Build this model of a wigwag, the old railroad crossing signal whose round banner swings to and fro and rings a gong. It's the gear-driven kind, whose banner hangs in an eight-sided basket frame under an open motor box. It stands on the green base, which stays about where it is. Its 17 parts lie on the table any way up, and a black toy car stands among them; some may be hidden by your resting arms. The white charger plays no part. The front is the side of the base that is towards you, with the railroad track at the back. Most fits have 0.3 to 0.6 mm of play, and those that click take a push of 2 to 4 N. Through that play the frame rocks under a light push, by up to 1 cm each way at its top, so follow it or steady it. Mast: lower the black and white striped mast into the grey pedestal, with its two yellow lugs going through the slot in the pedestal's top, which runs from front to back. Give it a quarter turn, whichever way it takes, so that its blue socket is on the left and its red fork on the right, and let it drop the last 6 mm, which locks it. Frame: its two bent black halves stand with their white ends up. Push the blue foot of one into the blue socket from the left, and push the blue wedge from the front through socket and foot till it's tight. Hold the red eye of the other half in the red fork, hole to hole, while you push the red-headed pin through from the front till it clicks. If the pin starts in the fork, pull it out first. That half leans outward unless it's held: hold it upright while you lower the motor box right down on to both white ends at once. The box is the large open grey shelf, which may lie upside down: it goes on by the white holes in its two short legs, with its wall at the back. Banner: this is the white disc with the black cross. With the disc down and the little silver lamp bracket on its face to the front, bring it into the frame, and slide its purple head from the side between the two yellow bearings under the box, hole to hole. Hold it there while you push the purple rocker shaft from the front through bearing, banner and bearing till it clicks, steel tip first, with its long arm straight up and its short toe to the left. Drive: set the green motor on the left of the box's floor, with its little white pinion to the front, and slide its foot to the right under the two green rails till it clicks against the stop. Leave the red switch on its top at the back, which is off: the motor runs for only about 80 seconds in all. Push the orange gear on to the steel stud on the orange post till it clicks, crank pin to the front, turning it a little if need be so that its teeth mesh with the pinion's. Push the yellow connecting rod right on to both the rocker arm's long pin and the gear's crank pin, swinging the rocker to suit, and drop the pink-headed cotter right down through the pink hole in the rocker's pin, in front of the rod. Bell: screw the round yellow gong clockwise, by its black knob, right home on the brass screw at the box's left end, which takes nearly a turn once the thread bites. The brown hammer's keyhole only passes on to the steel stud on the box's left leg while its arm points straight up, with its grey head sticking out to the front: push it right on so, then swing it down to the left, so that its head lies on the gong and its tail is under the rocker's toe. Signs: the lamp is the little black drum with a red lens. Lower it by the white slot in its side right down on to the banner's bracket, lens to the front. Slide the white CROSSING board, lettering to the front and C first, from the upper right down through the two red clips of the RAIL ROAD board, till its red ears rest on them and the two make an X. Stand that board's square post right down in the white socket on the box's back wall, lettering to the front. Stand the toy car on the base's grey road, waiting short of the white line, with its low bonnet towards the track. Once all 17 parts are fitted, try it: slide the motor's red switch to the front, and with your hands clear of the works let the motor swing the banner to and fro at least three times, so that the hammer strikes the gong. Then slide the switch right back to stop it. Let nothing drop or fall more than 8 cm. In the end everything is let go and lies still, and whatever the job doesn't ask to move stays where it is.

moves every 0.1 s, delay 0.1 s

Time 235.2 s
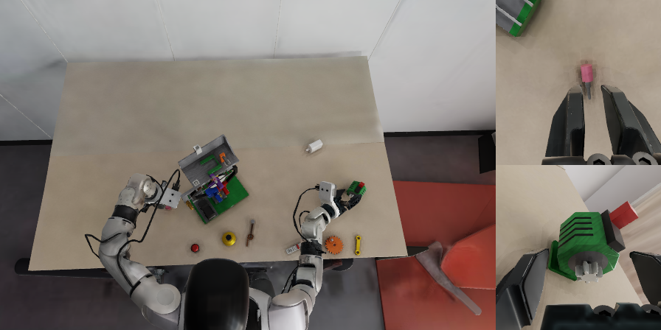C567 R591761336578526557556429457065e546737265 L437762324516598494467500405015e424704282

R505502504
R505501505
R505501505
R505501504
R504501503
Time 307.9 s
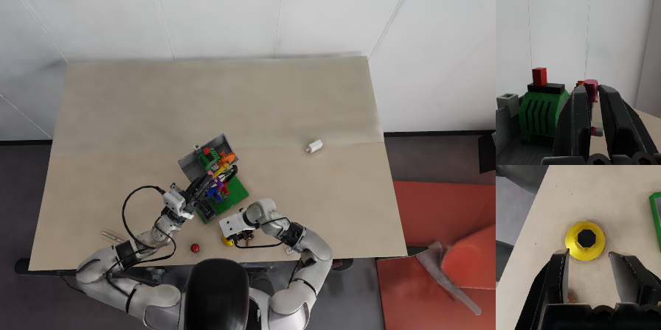C567 R492758298455587479458500591032e549721280 L481696327561476575577497436010e413702267

hold
hold
hold
hold
hold
hold
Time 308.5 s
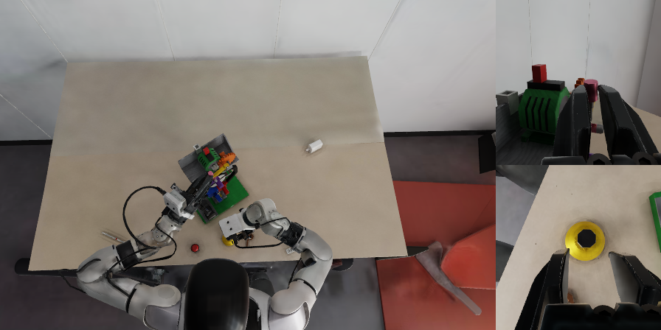C567 R492758298455587479458500591032e549721280 L481696327561477576577498437010e414703267

hold
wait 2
L500500500503499497491
L500502500504499495491
L499502500505499494491
L498503500504499496491
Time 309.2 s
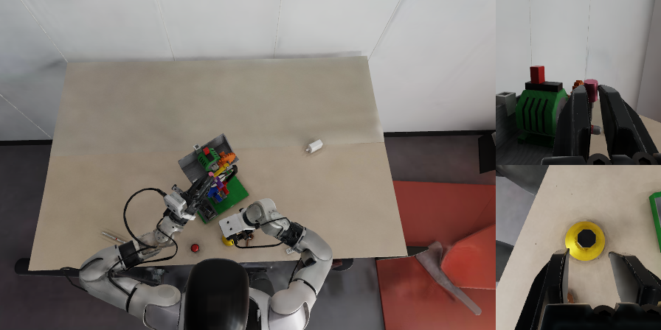C567 R492758298455587479458500591032e549721280 L481696327560472575577496437010e414705268

L499502500503500497491
L500502500
L501502500
L501503500
L501503500
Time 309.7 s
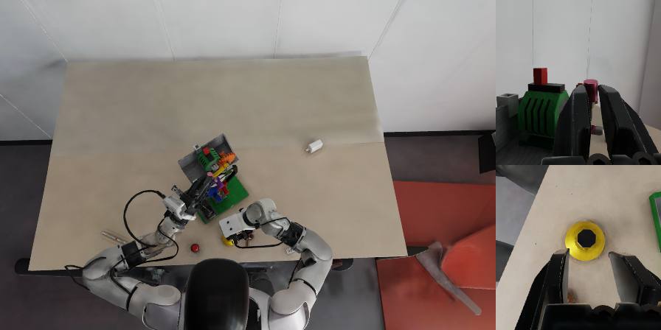C567 R492758298455587479458500591032e549721280 L481696327558467574578496437010e415708268

L501502500
hold
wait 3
L500501500501500499491
L500502500
L500502500501500498491
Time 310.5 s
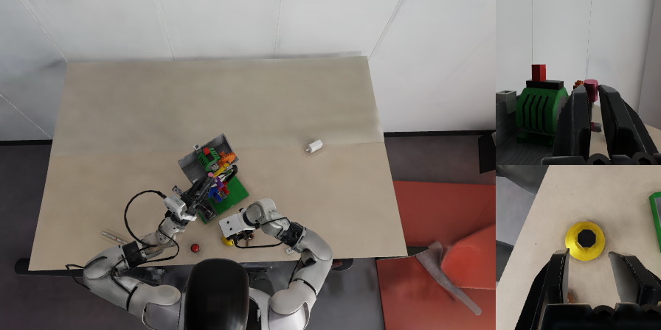C567 R492758298455587479458500591032e549721280 L481697327558467574577495437010e415708268

hold
L500501500
L500502500
L500503500
L500504500
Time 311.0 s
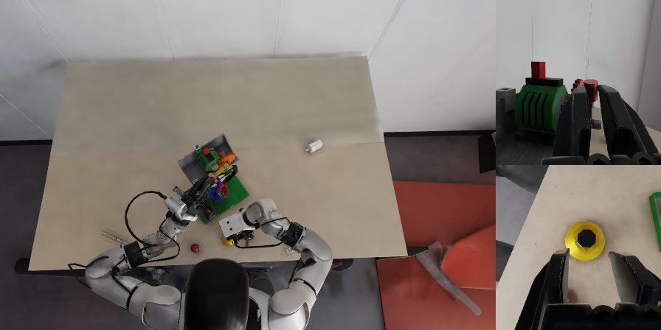C567 R492758298455587479458500591032e549721280 L481698327558465574577495437010e415710269

L501504500
L501504500
L501503501
L500503501
L501503500
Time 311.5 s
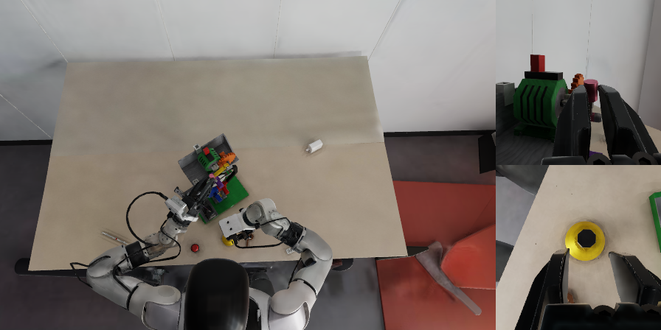C567 R492758298455587479458500591032e549721280 L482699327558465574577495437010e416711269

L501503500
L501504500
L500504500
L500503500
hold
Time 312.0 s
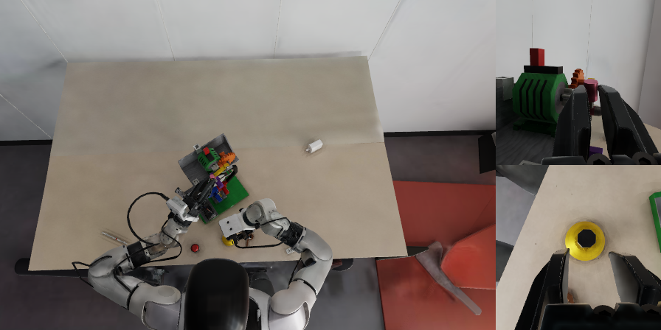C567 R492758298455587479458500591032e549721280 L482701327558465574578495437010e416712269

hold
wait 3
L500501500500501500514
L500501500500501500509
L500501500500500500506
hold
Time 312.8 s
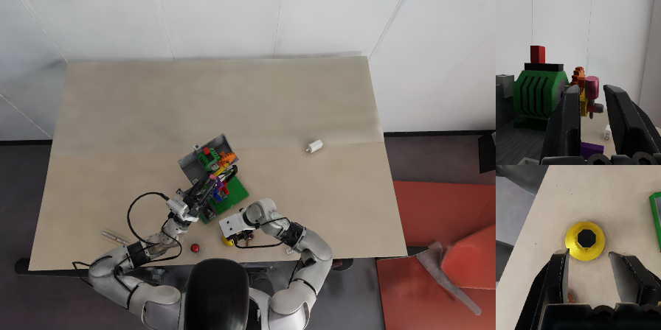C567 R492758298455587479458500591032e549721280 L482702327558465574577495437019e416712269

hold
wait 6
R499503499
R497505498
R497506498500501500500
R498508498
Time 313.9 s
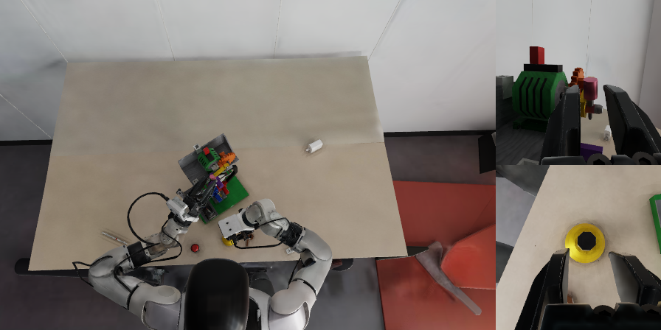C567 R491758298455587479457500590032e549721280 L482701327558465574577495437019e416712269

R498509498
R497508497
R497508498
R497508497499501500500e500499501
R498508498e500499501
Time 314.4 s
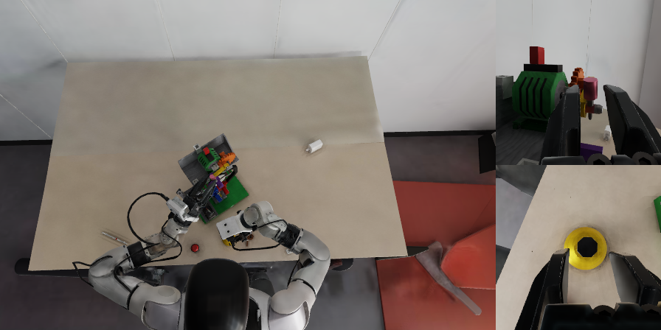C567 R490761297455587480458500591032e548722280 L482701327558465574577495437019e416712269

R498507496
R498506497
R497506497
R498506497
R498505498
